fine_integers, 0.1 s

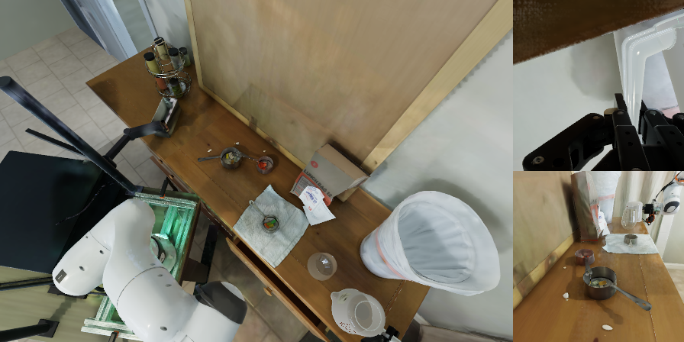R 796 -97 77, 52 85 1, -82 49 30, 12. Camera 381 -52 909, -6 45 -89, 99 15 1
79579,-9726,7737,-5837,15555,10345,1189

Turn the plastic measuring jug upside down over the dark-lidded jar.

79794,-9716,6202,-6109,15491,10234,27
